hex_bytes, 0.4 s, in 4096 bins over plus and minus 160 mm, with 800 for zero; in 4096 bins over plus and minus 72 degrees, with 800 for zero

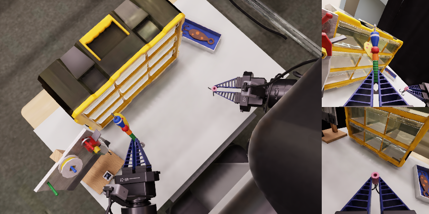R 178 894 235, -91 38 17, 11 -17 98, 16. L -70 762 56, -12 0 99, 88 -47 10, 10. Camera 1016, 0 98 19, 100 0 0

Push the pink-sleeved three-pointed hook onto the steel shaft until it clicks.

D1272D86E9757BA4BAFFF87E7E784D80B7FE801FFF
